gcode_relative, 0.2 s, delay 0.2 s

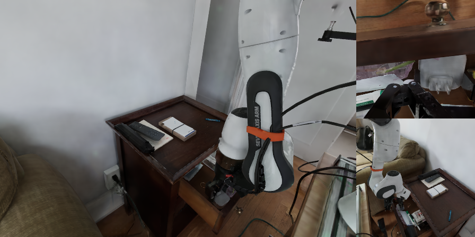R 326 54 -91, 0 0 -100, 15 99 0, 60. Camera 182 462 451, 58 -63 -52, -70 -71 9

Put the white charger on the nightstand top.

G91 G1 X7.4 Y-0.4 Z23.0 A0.0 B0.0 C0.0 S19.9
